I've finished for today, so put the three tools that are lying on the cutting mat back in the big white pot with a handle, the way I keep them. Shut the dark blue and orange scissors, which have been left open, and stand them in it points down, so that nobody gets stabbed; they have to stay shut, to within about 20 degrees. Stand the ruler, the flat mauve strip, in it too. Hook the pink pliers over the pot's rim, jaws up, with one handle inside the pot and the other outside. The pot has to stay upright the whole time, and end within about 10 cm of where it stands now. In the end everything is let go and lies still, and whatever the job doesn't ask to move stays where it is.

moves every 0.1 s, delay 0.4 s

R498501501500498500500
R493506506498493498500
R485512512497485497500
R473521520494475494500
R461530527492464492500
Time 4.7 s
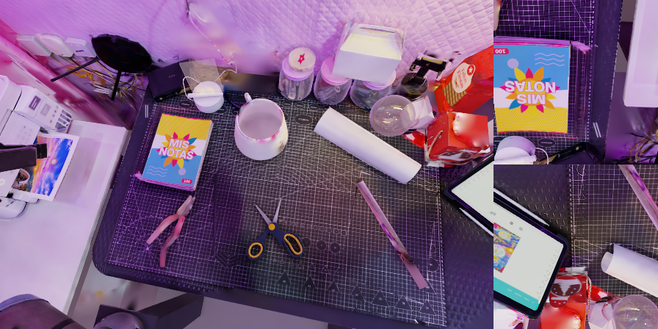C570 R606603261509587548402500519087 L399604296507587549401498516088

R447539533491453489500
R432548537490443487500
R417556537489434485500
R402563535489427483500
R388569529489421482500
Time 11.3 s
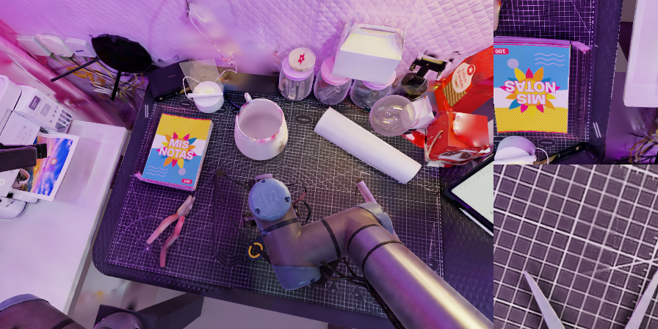C570 R500708277500600500599500515087 L399604296507587549401498516088

R500505499
R500505499
R500505499
R500505499
R500505499
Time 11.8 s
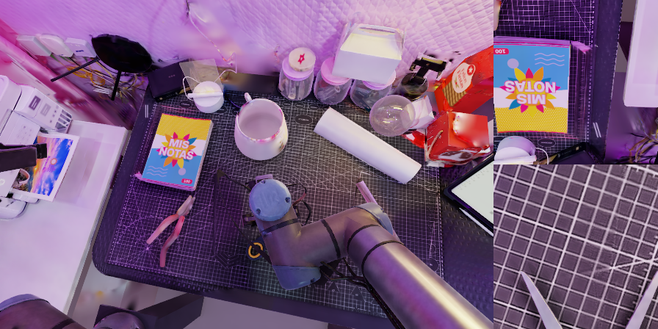C570 R500709277500600500599500515087 L399604296507587549401498516088

R500505499
R500500500
hold
R500499499
R500498499
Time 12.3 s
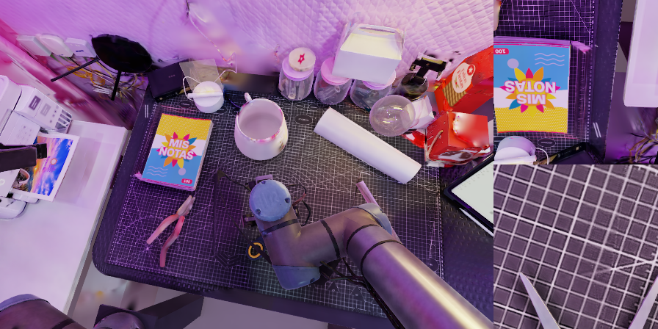C570 R500710277500600501599500515088 L399604296507587549401498516088

R500497499
R499496500
R499497501
R499497501
R499498500
R499498499
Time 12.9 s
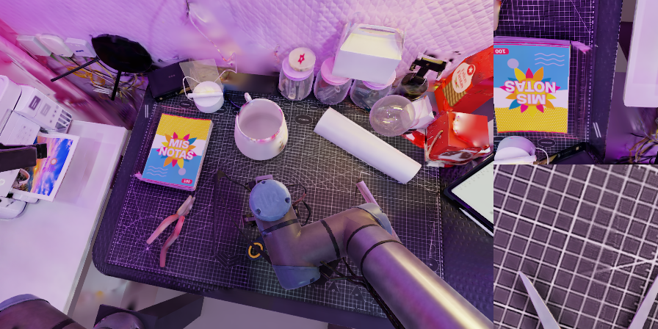C570 R500710277500600500599500515088 L399604296507587549401498516088

R499498498
R499498498
R499499498
R500500498
R500500498
R500501498
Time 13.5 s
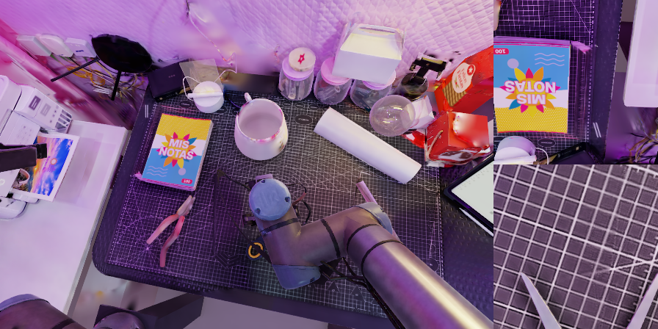C570 R500709277500600500599500515088 L399604296507587549401498516088

R500501498
hold
hold
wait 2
R500499501500500500494
R500498501500500500494
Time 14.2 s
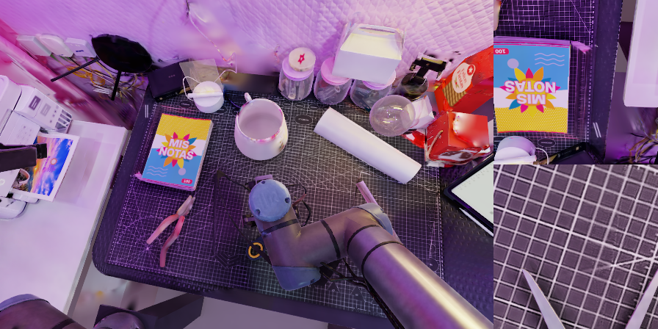C570 R500709277500600500599500515088 L399604296507587549401498516088

R500497501500500500487
R500496501500500500487
R500495501500500500483
R499495501500500500485
R500495501500500500477
R500494501500500500479
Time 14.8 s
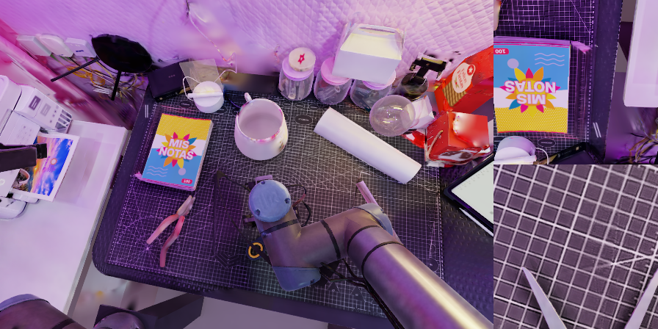C570 R500709276500600500599500515082 L399604296507587549401498516088

R500494501500500500469
R500494501500500500472
R500495501500500500460
R500496501500500500464
R500497501500500500460
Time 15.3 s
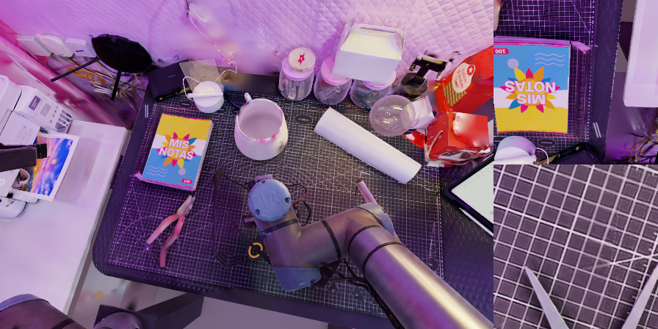C570 R500708276500600500599500515058 L399604296507587549401498516088

R500498501500500500462
R500498501500501500472
R500499501500501500474
R500500500500501500475
R500500500500500500475
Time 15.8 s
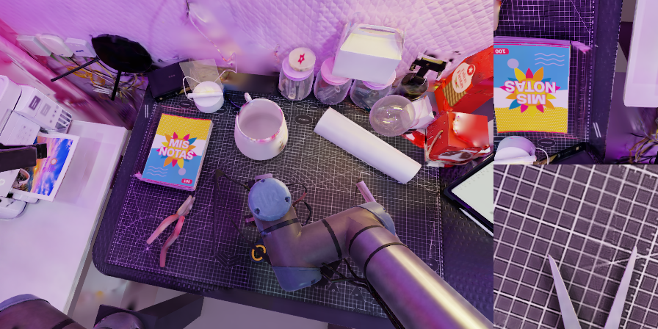C570 R500706276500600500599500515026 L399604296507587549401498516088

hold
hold
R500500500500500500540
R500500500500500500540
R500500497508500501540
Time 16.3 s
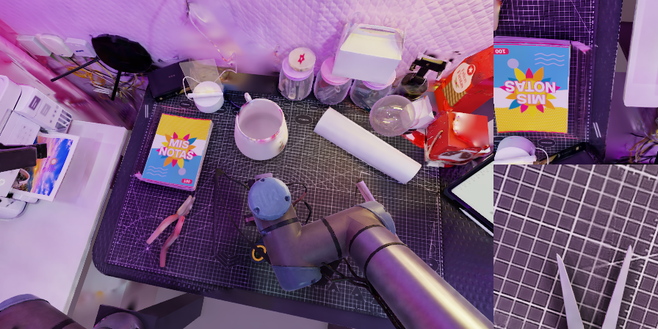C570 R500706277500600500599500515025 L399604296507587549401498516088

R501500494516501502540
R501501491523501503540
R501500488528501504539
R502499487530502504525
R502499486532502504519
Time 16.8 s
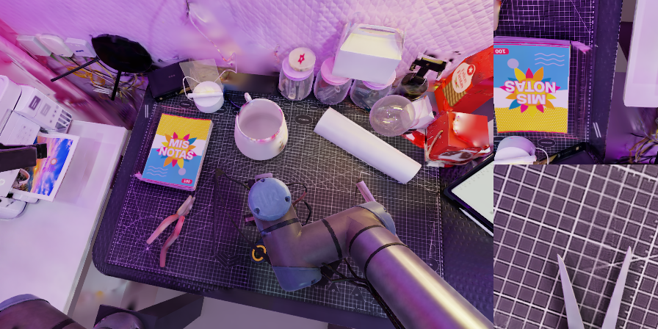C570 R500706277500600503599500515045 L399604296507587549401498516088

R502498486532502504515
R502498486533502504505
R502498485533502504500
R503498485533502504500
R502498487525501503500
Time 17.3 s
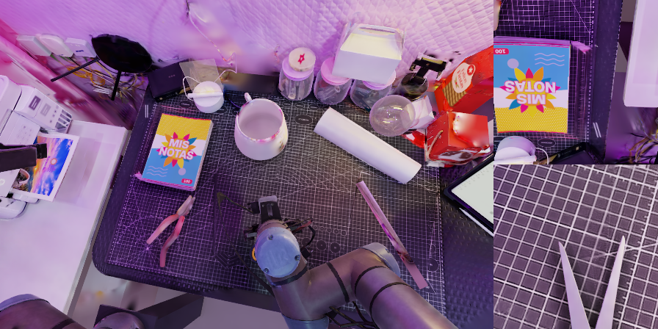C570 R500706274496594533599499513084 L399604296507587549401498516088

R502499490517501503500
R502500493509500502460
R501501496504500501460
R501501497502500500460
R501501498
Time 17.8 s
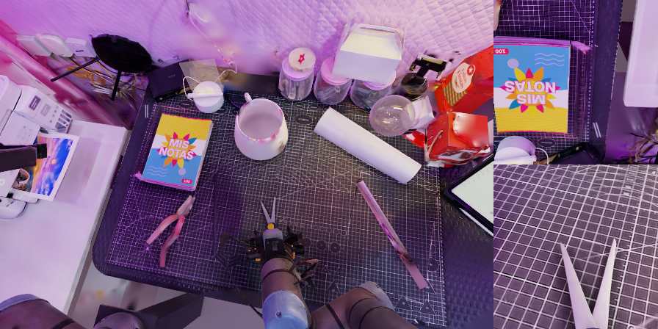C570 R500706270493579561599499511084 L399604296507587549401498516088

R501501498500500500460
R501502498499500500460
R501503498499500500460
R501503499499500500460
R501503499499500499460
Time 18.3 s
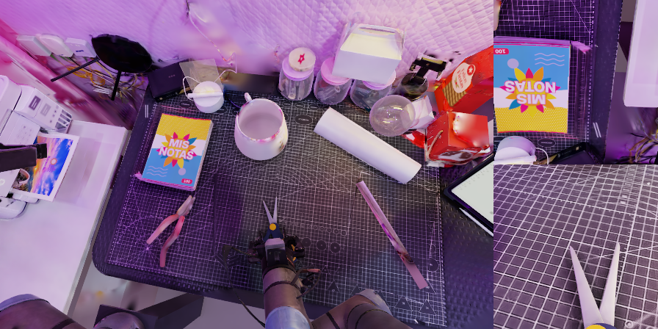C570 R500705270492576565599500511048 L399604296507587549401498516088

R500503499
R500503499
R501503499
R500503499
R500499499
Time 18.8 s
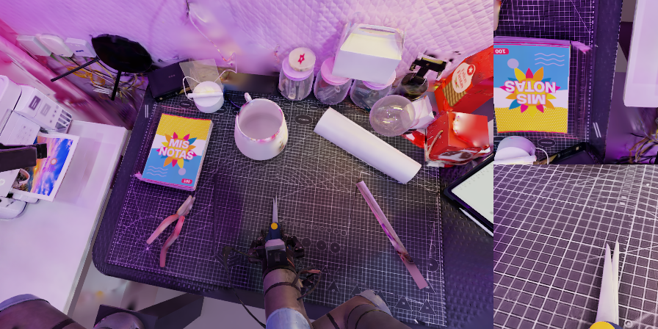C570 R501705269492576565599500511048 L399604296507587549401498516088

R500495499
R500481499
R500468500
R500470500
R500477500499500500460
R500486500499500500471
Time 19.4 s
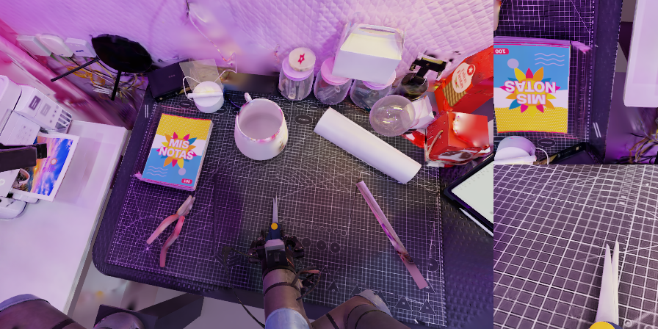C570 R501705269493576564599499511047 L399604296507587549401498516088

R500493500499500500485
R500496500499500501493
R500498501
hold
hold
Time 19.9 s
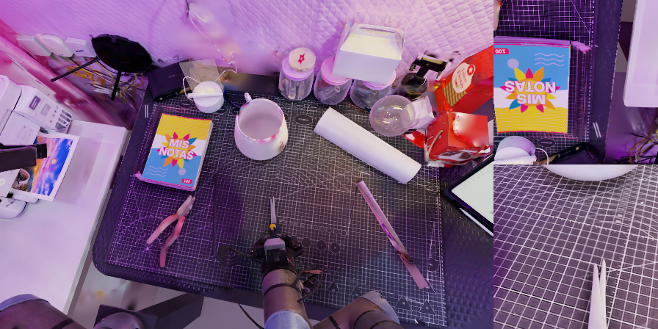C570 R501698269493576564599499511004 L399604296507587549401498516088

hold
hold
hold
hold
R500502500500503499540
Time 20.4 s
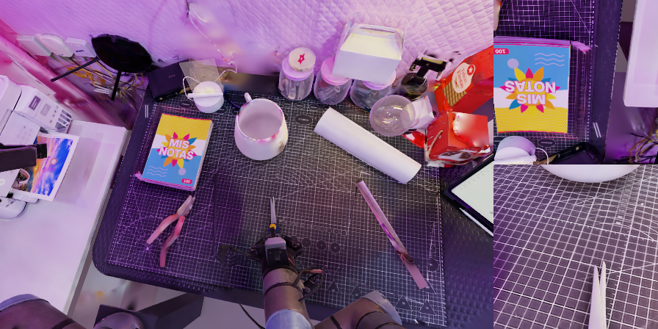C570 R501697269492577564599500511000 L399604296507587549401498516088

R501504501500506499540
R501505501500508499540
R501506501500510500540
R501507501500510500540
R501507501500511500533
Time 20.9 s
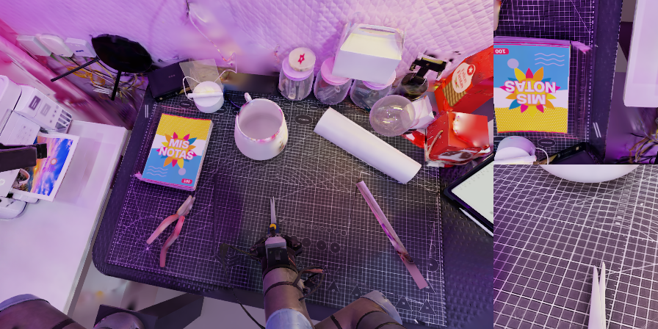C570 R501697269493577564599500510000 L399604296507587549401498516088

R501508500500508500519
R501509500500506499518
R500509499500503499511
R500509499
R500508499
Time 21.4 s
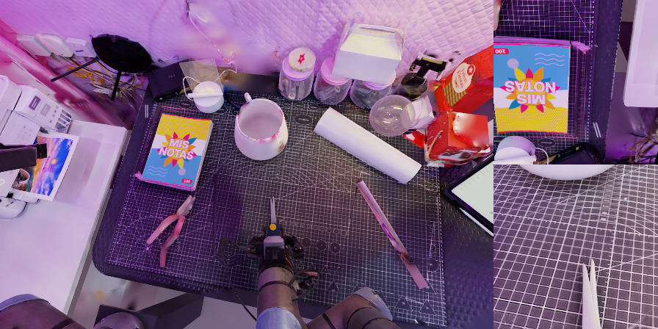C570 R501699270500577564600500500047 L399604296507587549401498516088

R500507499
R500507500
R500506500
R500506499
R500505499
